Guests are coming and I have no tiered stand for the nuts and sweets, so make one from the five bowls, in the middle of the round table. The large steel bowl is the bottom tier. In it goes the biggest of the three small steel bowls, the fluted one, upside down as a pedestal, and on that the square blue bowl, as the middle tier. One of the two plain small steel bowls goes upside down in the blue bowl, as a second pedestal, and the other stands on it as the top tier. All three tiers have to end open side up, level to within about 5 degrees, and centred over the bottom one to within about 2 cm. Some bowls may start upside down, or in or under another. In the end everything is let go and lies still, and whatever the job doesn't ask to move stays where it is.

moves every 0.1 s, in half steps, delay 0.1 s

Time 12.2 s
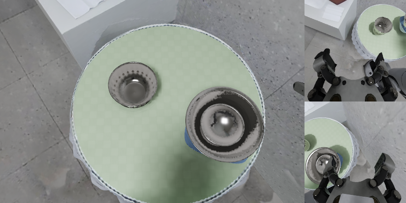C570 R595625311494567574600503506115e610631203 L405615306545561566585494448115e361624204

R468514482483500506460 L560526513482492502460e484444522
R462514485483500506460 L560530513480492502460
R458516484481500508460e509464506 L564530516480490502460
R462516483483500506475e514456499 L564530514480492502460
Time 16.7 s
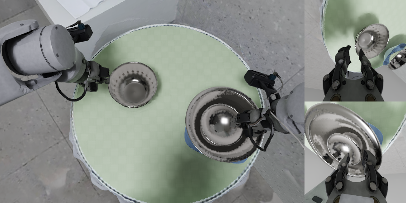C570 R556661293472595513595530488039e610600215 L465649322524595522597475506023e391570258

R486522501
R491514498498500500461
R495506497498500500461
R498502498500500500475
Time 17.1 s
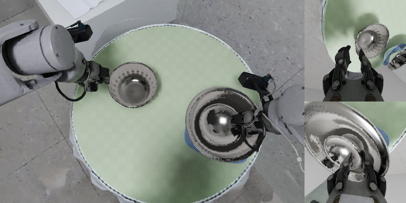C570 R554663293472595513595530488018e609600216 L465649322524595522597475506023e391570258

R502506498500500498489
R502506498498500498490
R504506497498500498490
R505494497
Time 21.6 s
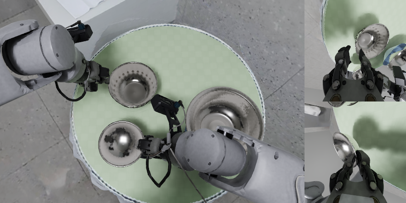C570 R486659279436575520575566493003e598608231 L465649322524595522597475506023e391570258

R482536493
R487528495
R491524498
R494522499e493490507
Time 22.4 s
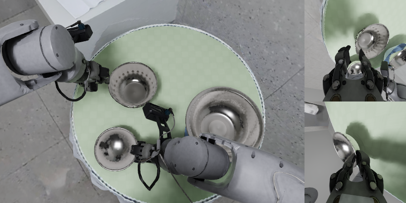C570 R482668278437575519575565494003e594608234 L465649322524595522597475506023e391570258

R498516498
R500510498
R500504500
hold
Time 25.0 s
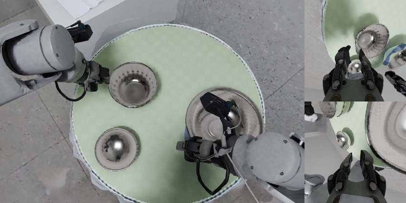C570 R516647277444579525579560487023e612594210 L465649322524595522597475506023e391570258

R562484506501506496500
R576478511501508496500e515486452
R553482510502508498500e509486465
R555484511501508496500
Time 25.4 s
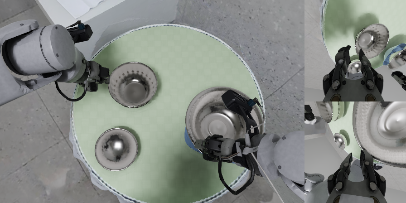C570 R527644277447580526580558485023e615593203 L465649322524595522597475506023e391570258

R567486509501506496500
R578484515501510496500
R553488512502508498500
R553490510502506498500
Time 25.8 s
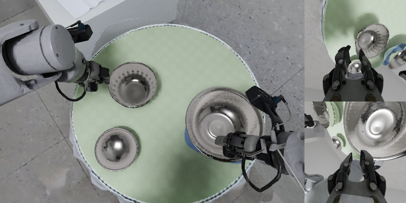C570 R539642279450582529581555482023e616592196 L465649322524595522597475506023e391570258

R567492507501506496500
R580490512501510496500
R553490510500508498500
R553496510500508498500
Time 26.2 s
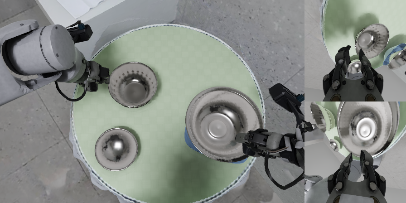C570 R551641280454583531582553479023e618593191 L465649322524595522597475506023e391570258

R565500509501506496500
R574500512501508496500
R544498507502506498500
R536504507500506498500
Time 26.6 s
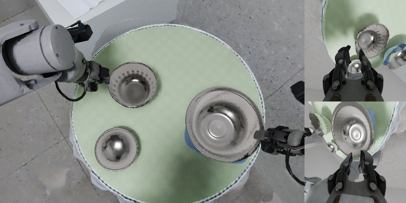C570 R562641282457585532583551476023e618594188 L465649322524595522597475506023e391570258

R536510507
R540512508500506498500
R532510508
R522514506
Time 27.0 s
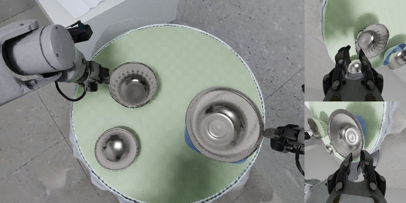C570 R568643283460585533583550474023e618595187 L465649322524595522597475506023e391570258

R513516505500504498500
R511516504
R507512503
R507514503
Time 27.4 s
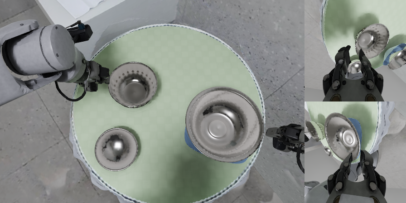C570 R571645284461586534583549472023e619596187 L465649322524595522597475506023e391570258

R509514502500502498500
R509512502
R504504501
hold
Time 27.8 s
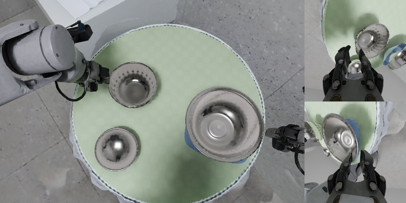C570 R572648284462586534583548472023e619596187 L465649322524595522597475506023e391570258

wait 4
R497518505 L504520499
R492534510 L507536496
R491532504 L507532495
R488526502 L509526496
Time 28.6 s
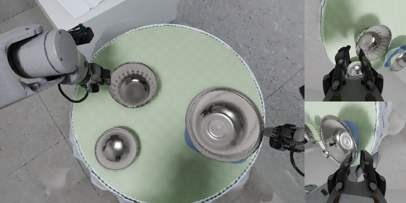C570 R571651286462586535583548471023e619596188 L465652323523595522597475506023e392571259

R487522505 L510524500e516494507
R486524503 L508526498e518492507
R486520503 L500522502
R490514500 L500512502
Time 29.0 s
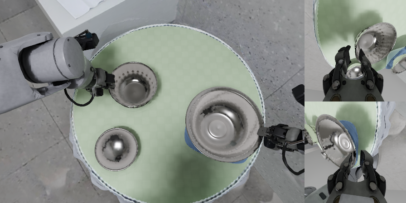C570 R570655287462586535583548471023e618597190 L467657322524595522597474505023e394571260

R490510500 L500512500
R492510500 L500512502
R490512500 L502514500e513492504
R490512500 L502514500e513488504
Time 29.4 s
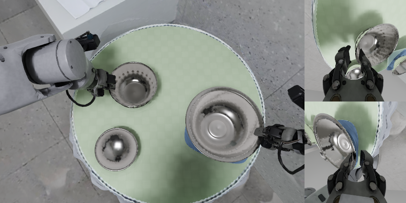C570 R569657287462586535583548471023e618597191 L468659322524595522596474506023e395571261

R490510500 L500512502
R492508502 L500510502
R494506499500500500477 L500506500500500500477
R496504499500500500477 L500502500500500500477
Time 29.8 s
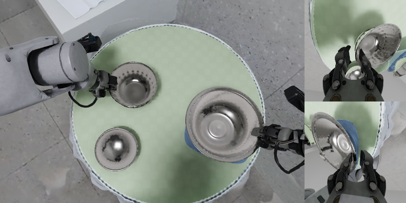C570 R568659288462586535583548471017e618597191 L468661323524595522597475505018e396570261

R496502499500500502489 L500502500500500500488
hold
hold
hold
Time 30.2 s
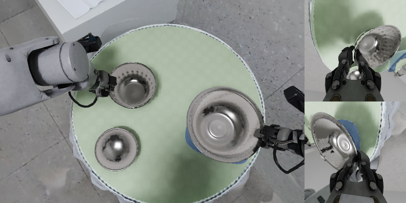C570 R567659288462586535583549471001e618597191 L468661323524595522597474505005e396570261

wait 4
R504500497 L490500500
R509498494 L482498502
R517498493 L466498505
R523498493 L460498506
R529498492 L453498507
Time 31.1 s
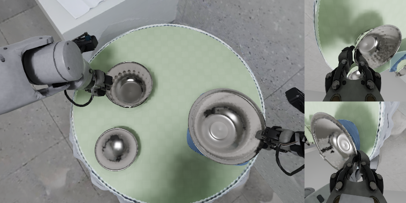C570 R569659286461585535583549472001e618598190 L464661324524595522597474505005e394571260

R533498491 L449498508
R533500491 L445500509
R533500491 L445500509
R535500491 L445500511
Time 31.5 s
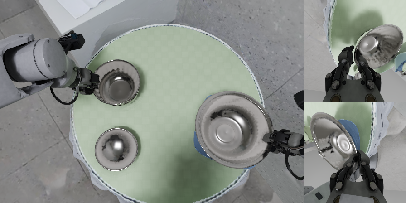C570 R574659284461585535583549472001e619599186 L455661325524595522597474504005e390571257

R535500491 L445498511
R531500494 L451498508
R527498494 L459496508
R522492498 L473490506
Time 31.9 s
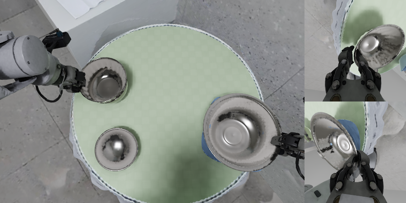C570 R578659282461585535583549472001e619600183 L446661326524595522597474505005e386571254

R516484499 L480482504
R510468500 L491466504
R505452503 L497450505
R504434507 L499436506
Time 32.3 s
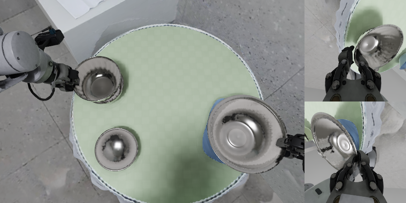C570 R581656281461586533583548471001e619600182 L443658326523595521597475505005e384570252

R504426509 L501428506
R504448509 L501452506
R504476507 L501478506
R503492504 L500492502
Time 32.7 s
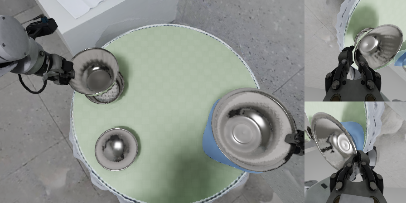C570 R581646281461586534582549471001e619598182 L443648327523595522597475506005e384567250

R503494504 L502494502
R503494504 L500494502
R503494504 L500494502
R503494504 L500494502
R500496502
hold
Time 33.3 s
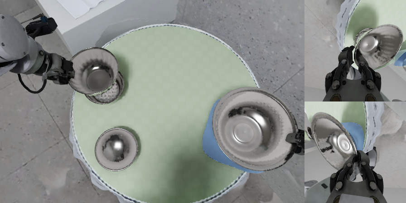C570 R581646282462586535582549471001e619598183 L443648327523595522597475506005e384567250

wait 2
R477494519
R455490538500498500499
R459494531
R459498531500492498499
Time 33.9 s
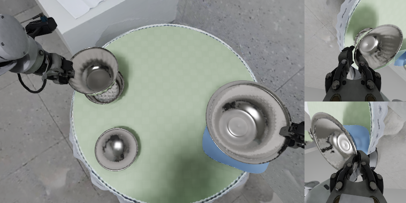C570 R576644286461585535583549472001e618595188 L443647327523595522597475506005e384567250

R451496538500490498499
R440494545500486498499
R440498547500482500499
R440502547500480500499
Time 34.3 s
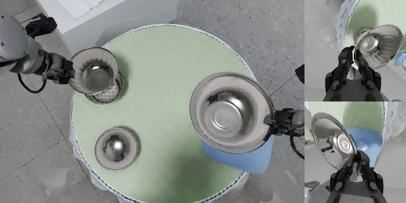C570 R566643294459586532585548478001e616591198 L443647327524595522597475506005e384567250

R440502547500480498499
R461502530498488498499
R459506531498488500499e477504549
R451508538500484500499e471508559
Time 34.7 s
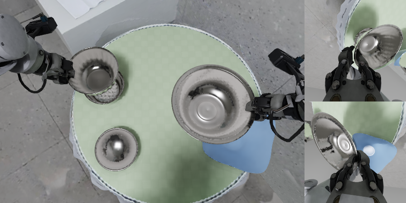C570 R557643301457586527587548488001e610588210 L443647327524595522597475506005e384567250

R438512545500480500499
R459510529498486500499
R461514528498488500499
R452520536500484500499
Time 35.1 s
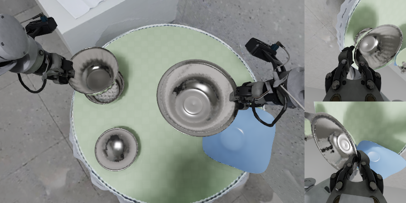C570 R548644308454586522588548497001e604589221 L443647327524595522597475506005e384567250

R439524543500480498499
R461518528500488498499
R465526527500488500499
R462536532500482500499
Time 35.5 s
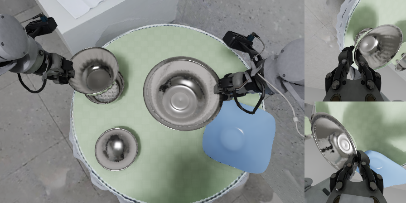C570 R539648315452586518588547507001e596590231 L443647327524595522597475506005e384567250

R455542531498482498499
R466544523498486498499
R477542517500490500499
R484540511498494500499
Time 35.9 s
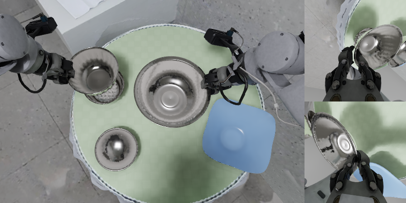C570 R532655321451586512587547517001e588593238 L443647327524595522597475506005e384567250

R489530506498496500499
R495526503
R498524502
R500522502
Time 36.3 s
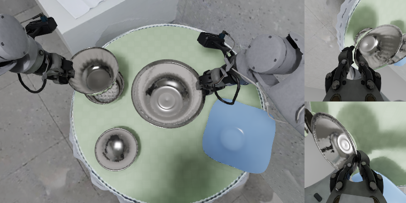C570 R530660322450586511586547519001e585596241 L443647327524595522597475506005e384567250

R500520500
R500518500500498498499
R500518500
R498518500
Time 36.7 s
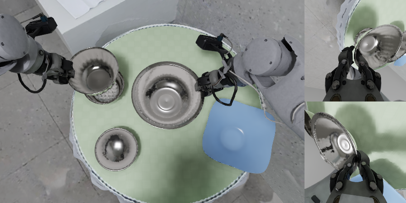C570 R529663322451586510586547520001e584598241 L443647327524595522597475506005e384567250

R500512500
R502508500
R502504500
R502504500
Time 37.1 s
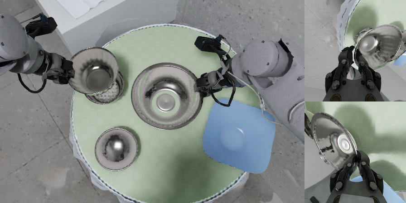C570 R529664322451586510586547520001e584598242 L443647327524595522597475506005e384567249

R502504500
R502504500
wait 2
R500502500500500500527 L519488492498500490497
R500502500500500500527 L538474486496500480497
R508486500500500500520 L545472483496500472497
R516470501 L547476480497500466497
R527446501 L544484483497500464497
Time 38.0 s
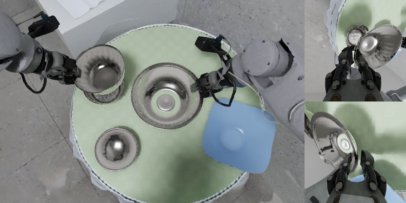C570 R530664322451587509586547520027e584598241 L450642325538590520592460506005e381569248

R531432502 L541488482495500464497
R521448504 L526496487496500478497
R508450498504502509500 L528496486496500478497
R500442488506504517500 L542490483496500468497
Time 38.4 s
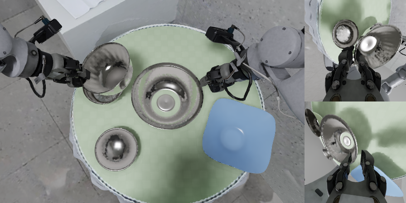C570 R535654322450586510586547520027e586594239 L457639322556581518581442507005e377574246

R497436484507506527540 L545492481495498464497
R490442482511508535540 L543494481495498464497
R490450480511508536540 L545494479495500464497
R489452476509506537540 L545496479494500462497
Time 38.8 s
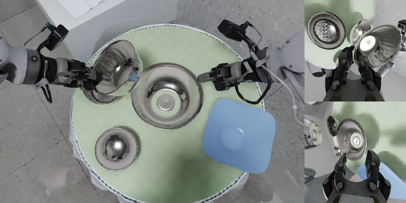C570 R533642320435574518576562520065e595594233 L467636319574565517564424509005e374579245

R487452476509508537540 L545496479493500463497
R485454475509508537532 L545498479493500465497
R482456473509508537517 L545498479493500465497
R483456475511508536506 L545498479493500465497
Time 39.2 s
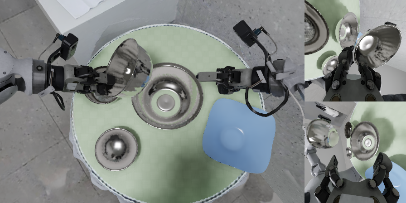C570 R529633316420553526559578521114e604599224 L476634315589543515542410511005e372584246

R480456473511506536500 L545498479493500465497
R480458473509506537500 L546500476493500465497
R476460474509508537500 L546500476493500467497
R474460475509508537500 L546502476493500467497
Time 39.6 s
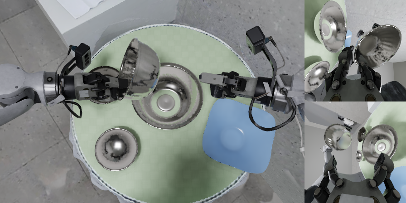C570 R525623311411528535538589525117e610604216 L485631312597518514516402514005e374588249

R482478481504504522500 L529502484496502480497
R483484487504502518500 L527506484494502483497
R480476490507504523500 L530496488496500478497
R477478486507504523500 L530504486494502479497
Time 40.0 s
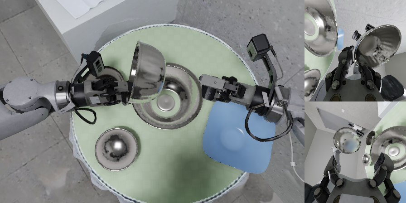C570 R521618309408510539522593529117e612608212 L491630309599501513499401516004e376592253

R485490489502502512500 L516504491496500489497
R486492493502502510500 L515504493498500490497e520492518
R485490497504502511500 L515498493498500488497e525488522
R483494495502500512500 L516506489496502493497
